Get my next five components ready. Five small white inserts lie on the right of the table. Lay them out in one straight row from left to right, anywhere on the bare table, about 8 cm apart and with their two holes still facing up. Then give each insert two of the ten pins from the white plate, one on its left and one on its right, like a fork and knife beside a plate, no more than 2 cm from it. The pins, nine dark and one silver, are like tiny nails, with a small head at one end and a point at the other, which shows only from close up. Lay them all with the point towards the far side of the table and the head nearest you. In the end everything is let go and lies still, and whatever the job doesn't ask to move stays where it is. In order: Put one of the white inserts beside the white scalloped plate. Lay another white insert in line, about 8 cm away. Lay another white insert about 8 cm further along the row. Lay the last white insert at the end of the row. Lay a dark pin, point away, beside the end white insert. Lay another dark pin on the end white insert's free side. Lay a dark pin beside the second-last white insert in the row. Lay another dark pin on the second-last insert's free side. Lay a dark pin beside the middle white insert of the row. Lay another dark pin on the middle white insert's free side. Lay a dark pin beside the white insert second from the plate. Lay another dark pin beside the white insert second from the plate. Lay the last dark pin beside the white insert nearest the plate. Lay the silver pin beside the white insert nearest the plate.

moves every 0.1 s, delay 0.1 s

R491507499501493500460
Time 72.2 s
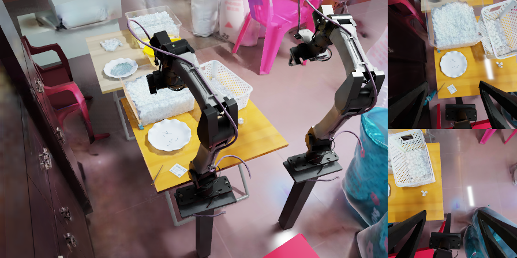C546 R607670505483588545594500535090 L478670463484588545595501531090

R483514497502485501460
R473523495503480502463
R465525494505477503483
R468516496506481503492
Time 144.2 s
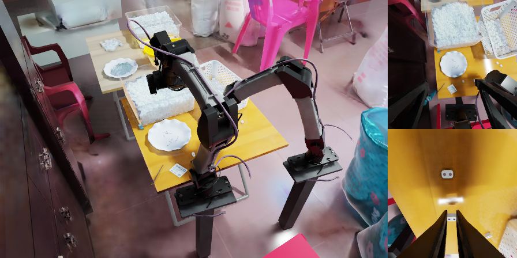C546 R534742464498600501462499592015 L478670463484588545595501531090

R505516498
R505514499
R503508499
R500503500
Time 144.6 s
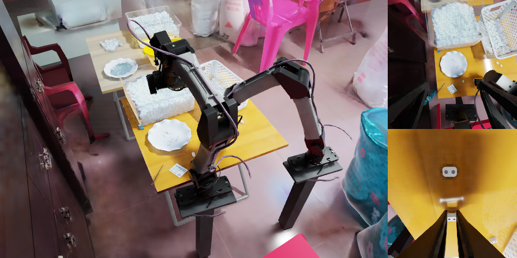C546 R535746464501600500462500592015 L478670463484588545595501531090

hold
hold
hold
hold
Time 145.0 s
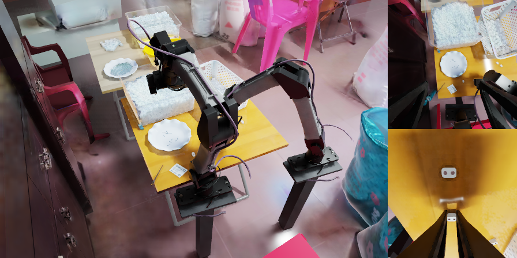C546 R535746464500600500462500592015 L478670463484588545595501531090

R497495501501500501514
R493490502501500503514
R491484503502500504509
R488478504502500506500
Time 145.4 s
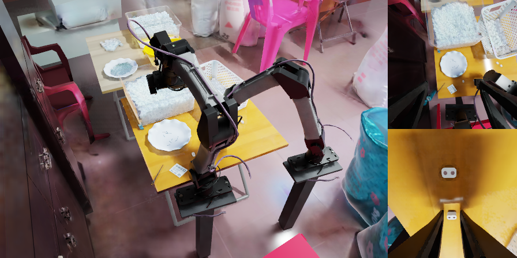C546 R535746464500600500462500592028 L478670463484588545595501531090

R491477503502500504500
R495477502501500502500
R501475503499508504500
R506473504498515506500
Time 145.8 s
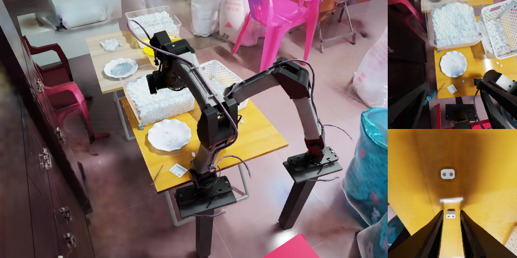C546 R534745464500600500462500593029 L478670463484588545595501531090

R507472509497521510500
R509474513497524512500
R507478519498525514500
R505481521499525515500
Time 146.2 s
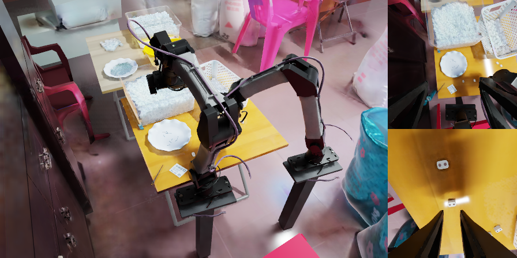C546 R538740465494600498479501598029 L478670463484588545595501531090

R504482524501525517500
R504482527502525517500
R504482531503525518500
R504483534504525518500
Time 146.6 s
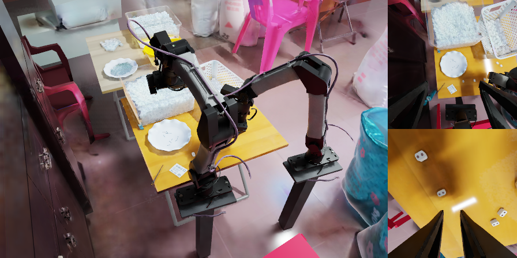C546 R544739471484599499504502600029 L478670463484588545595501531090

R504484536505525518500
R505485536506525518500
R504486536507525518500
R504486537509524518500
